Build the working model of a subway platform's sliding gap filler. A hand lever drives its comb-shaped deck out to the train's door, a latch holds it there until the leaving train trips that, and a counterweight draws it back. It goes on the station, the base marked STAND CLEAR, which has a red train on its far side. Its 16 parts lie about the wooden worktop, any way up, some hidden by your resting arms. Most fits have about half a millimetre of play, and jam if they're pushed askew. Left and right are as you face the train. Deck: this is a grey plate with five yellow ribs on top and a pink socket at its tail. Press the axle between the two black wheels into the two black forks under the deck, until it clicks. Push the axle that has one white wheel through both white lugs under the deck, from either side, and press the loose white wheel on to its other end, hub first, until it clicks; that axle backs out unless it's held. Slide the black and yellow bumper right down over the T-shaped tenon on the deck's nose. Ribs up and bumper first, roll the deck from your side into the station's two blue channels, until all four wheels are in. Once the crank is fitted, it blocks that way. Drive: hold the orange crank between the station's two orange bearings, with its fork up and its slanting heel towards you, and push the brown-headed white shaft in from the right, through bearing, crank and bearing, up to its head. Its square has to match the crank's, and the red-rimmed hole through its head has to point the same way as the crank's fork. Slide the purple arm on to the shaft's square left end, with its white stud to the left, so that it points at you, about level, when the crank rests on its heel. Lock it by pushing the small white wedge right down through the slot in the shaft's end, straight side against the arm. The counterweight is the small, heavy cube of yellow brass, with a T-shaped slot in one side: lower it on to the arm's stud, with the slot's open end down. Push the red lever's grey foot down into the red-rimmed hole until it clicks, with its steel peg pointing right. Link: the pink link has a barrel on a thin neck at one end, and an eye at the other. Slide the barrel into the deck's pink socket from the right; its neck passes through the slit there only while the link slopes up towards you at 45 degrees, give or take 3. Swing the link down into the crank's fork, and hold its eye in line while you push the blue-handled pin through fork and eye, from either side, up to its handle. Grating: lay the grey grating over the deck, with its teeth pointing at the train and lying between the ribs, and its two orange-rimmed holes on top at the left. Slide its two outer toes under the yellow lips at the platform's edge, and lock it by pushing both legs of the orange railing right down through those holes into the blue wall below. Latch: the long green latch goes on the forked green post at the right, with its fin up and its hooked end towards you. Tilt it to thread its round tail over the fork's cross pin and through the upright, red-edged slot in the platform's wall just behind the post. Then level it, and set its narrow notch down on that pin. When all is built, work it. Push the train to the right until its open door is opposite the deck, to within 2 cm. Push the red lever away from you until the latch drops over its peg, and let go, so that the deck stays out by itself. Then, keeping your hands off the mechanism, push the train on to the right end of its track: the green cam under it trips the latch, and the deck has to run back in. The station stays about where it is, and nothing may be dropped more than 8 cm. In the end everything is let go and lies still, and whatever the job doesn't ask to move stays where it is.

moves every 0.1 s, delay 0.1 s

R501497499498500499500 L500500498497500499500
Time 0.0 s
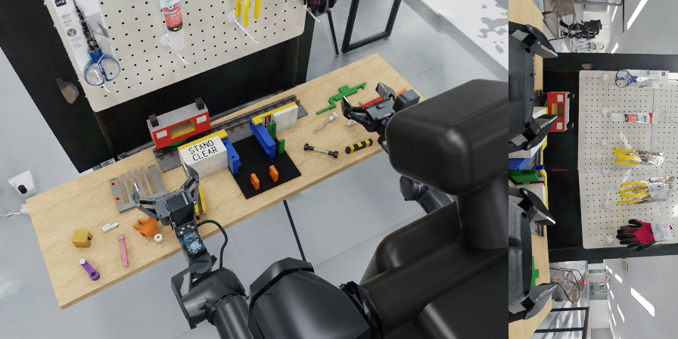C555 R565709467452492587587504548106e617695339 L445705401455486588589498545107e511696280

R501494498495500497500 L499500497495500497500
R503486496492500495500e527499495 L498498492491500495500e484496475
R505481494489500493500e536498499 L496498489487500493500e475493469
R504478491488497490500 L501495489484501494500
R505477491486498490500 L501495488484501493500
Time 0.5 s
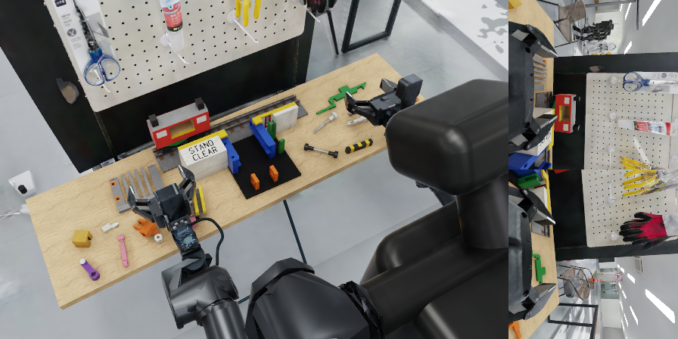C555 R567705466453511587588505547106e625695339 L444706398454506589589498546107e505694272

R506477493486499490500 L498493487485500492500e474492486
R506476495487499491500e519494531 L495493486484499492500e470492493
R506478496488500492500e515493538 L496493488484501493500
R507480497488499490500 L494490490485500493500
R505482497487499491500 L492489490485500493500
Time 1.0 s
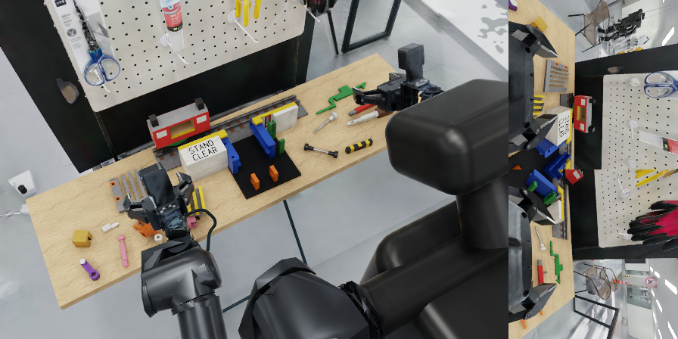C555 R570700460456545578588504547106e632692350 L444707391459542581588498547107e495691270

R505480499488499492500 L492487491485500493500
R504484499488500492500 L491488490485499493500
R503486499487500492500 L492487492486499493500e481495544
R511493500485500489500e528463559 L492488493486499492500e463484532
R516496497481500487500e530457559 L491490492486499492500
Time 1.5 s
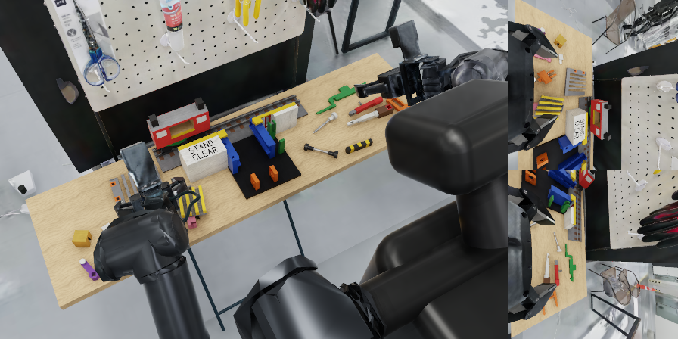C555 R570696457462567564587503548106e629686370 L443705384467570564588499547107e485689286

R518498495479500486500e528452558 L489494486482499491500e443465511
R521499495477501484500e530445556 L490494483480499490500e441458508
R524503496476501483500e530441553 L489494481477499489500e437448503
R526506498477502483500e525443545 L487495480477498489500e440444500
R524505503485503487500e518457530 L487497483482498493500e456454498
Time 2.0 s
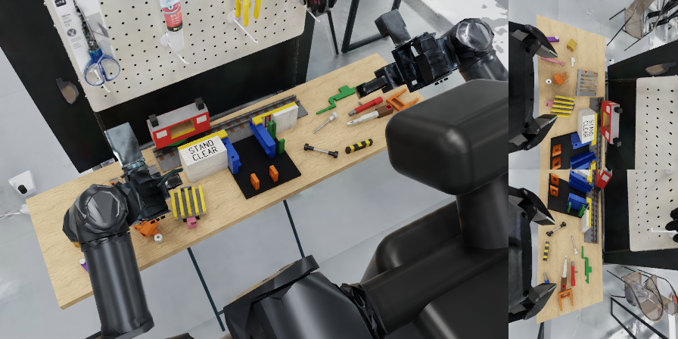C555 R572698452473588539586504550106e638671388 L443703380480587545588497547107e464676290

R515502506494502491500 L488499489488499498500
R505504499494499495500 L496499493491500497500
R504506498493499495500 L497498494492500496500e482472502
R504504499494500495500e505478512 L496498496493500497500e483472500
R502504499495500496500e506477511 L495498495493500499500
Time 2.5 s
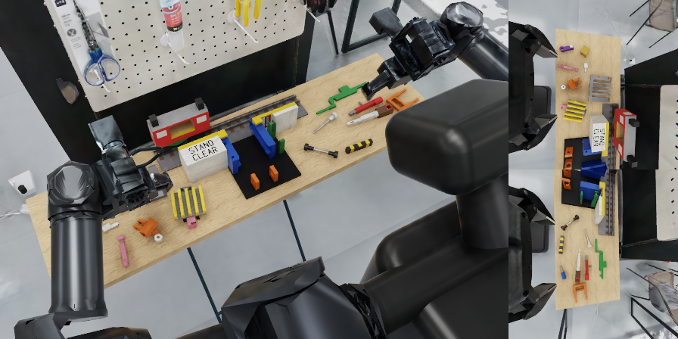C555 R577701451485596524587501549106e641658397 L440702375488596526588498548107e451660291

R507502502496500496500 L498498496494500498500
R503501501498500498500 L498498498497500499500
L498499500e495491499
Le496492498
L498499500
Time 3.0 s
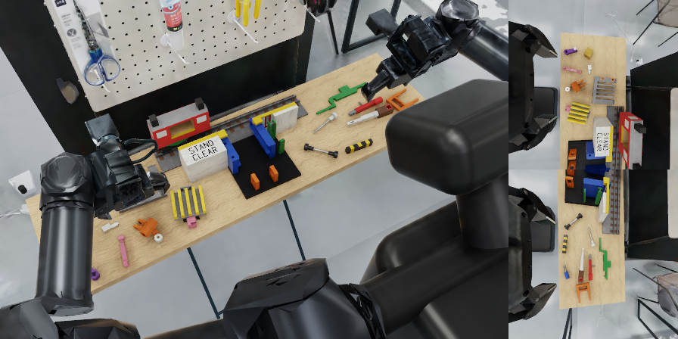C555 R578702451489597519587500549106e642653400 L439702373490598519588499548107e447654292

hold
hold
hold
R497503499499503499500
R494507497498505499500
R485515492497509500500
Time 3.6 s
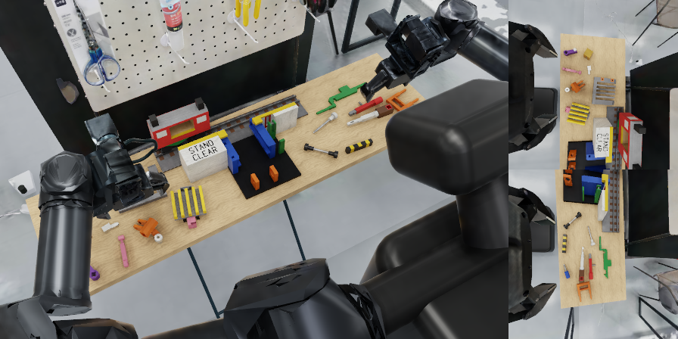C555 R578702451491598519589499546106e642653400 L439702374489598519588500548107e447653292

R479521489496514500500e498503499
R475526485494515500500e496503500
R478524488495515499500
R485515492497509500500
R483517488496508500500
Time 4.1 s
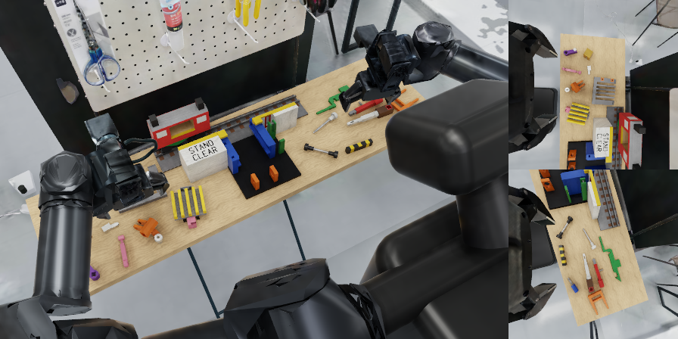C555 R568712447495599514597502522106e638656400 L439702374489598519588500548107e447653292

R479522489496514500500e490504501
R482517489497509500500e495496504
R485515491497508499500
R480518493496515500500
R483516490496509500500
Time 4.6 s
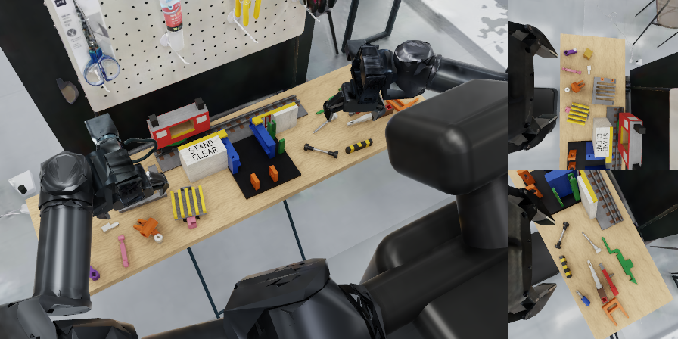C555 R560720444498600510600502501106e634658400 L439702374489598519588500548107e447653292

R484517488496508500500e490501502
R483518492497512500500e488499503
R484515492498509499500
R485512492497507500500
R488511493497507500500
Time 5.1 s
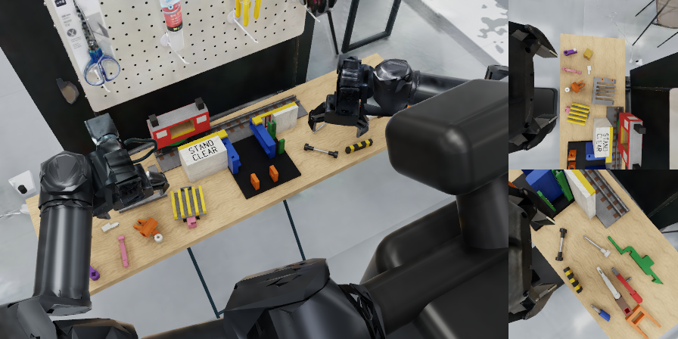C555 R552728440499600504598501482106e627661399 L439702374489598519588500548107e447653292

R490511493498506500500e492498503
R491509494498505500500e494494505
R494505498499504500500
R495503500
R494504497499502500500
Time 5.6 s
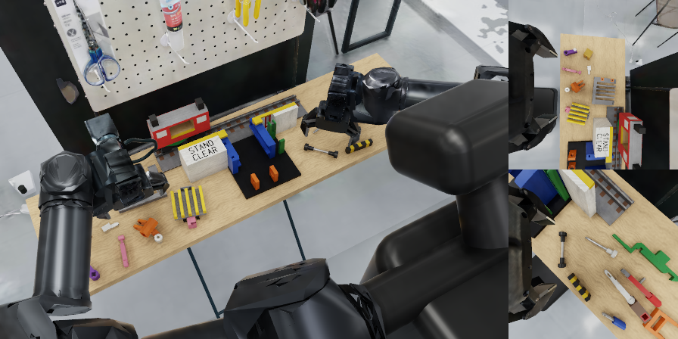C555 R548733438500600501596501472106e624661400 L439702374489598519588500548107e447653292

R494506497499503500500e494495504
R494506496498503500500e494493505
R497503500500502499500
R497500501
R498500498
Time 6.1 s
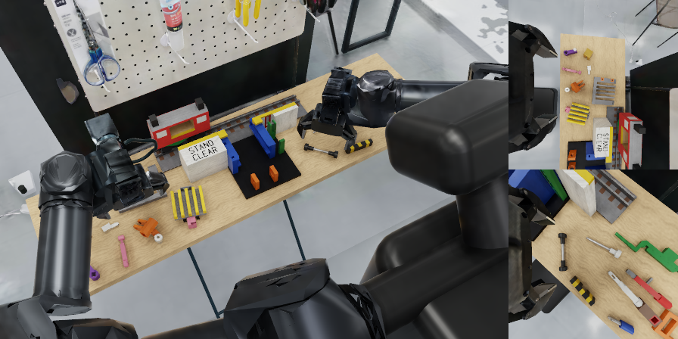C555 R546735437500600500595500468106e621660401 L439702374489598519588500548107e447653292

R499500499
hold
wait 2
R499508501
R499515502500498500500
R499517500
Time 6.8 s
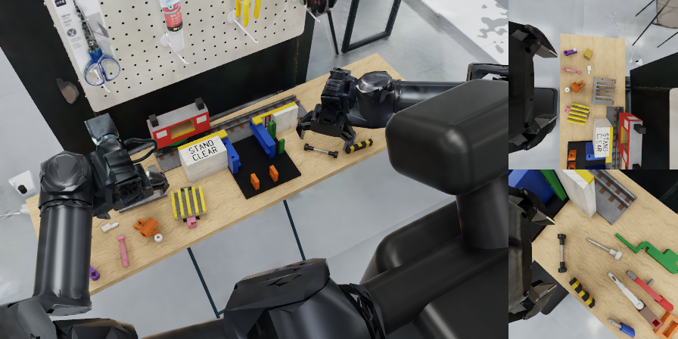C555 R545736437500600500595500469106e621660401 L439702374489598519588500548107e447653292

R499514500
R498511500499499500500e494496503
R499509499e495495503
R499505502
R498506501
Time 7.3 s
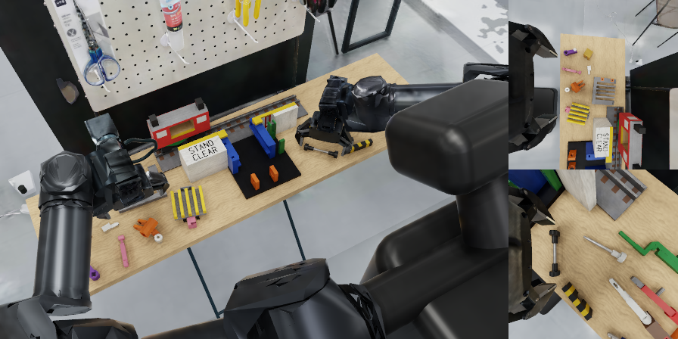C555 R545743438500600500595500470106e618660401 L439702374489598519588500548107e447653292

R498507499
R499507499
R500505498
R500503498
hold
